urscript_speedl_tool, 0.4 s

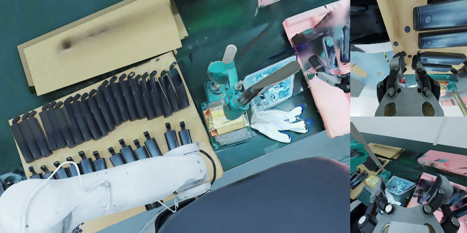R 369 826 337, -69 25 68, 71 1 71, 120. L 29 1037 64, 0 100 0, -36 0 93, 16. Camera 1056, 0 98 22, 100 0 0

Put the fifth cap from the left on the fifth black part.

speedl(in_tool([0.000, 0.000, 0.000, 0.00, 0.00, 0.00]), a=5) # right
rq_move(0) # right
speedl(in_tool([0.000, 0.000, 0.005, 0.00, 0.01, 0.00]), a=5) # left
rq_move(249) # left
